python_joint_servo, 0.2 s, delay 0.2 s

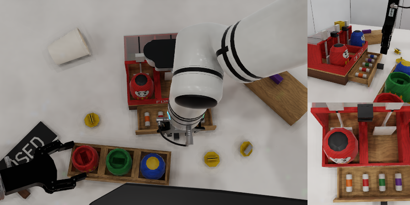R joints 111 95 -18 81 -61 30 81, 301 -46 84, 9 -1 -100, -2 -100 0, 30. L joints -10 -83 -33 -48 11 -63 -218, 258 170 72, 31 -85 -44, -94 -35 0, 63. Camera 105 21 764, 36 -3 -93, -8 -100 0
right.servo_j([1.944, 1.666, -0.316, 1.422, -1.065, 0.530, 1.415])
right.gripper.move(0.030)
left.servo_j([-0.182, -1.450, -0.572, -0.843, 0.192, -1.100, -3.806])
left.gripper.move(0.063)

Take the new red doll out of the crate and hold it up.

left.servo_j([-0.206, -1.502, -0.565, -0.831, 0.199, -1.054, -3.805])
left.gripper.move(0.064)
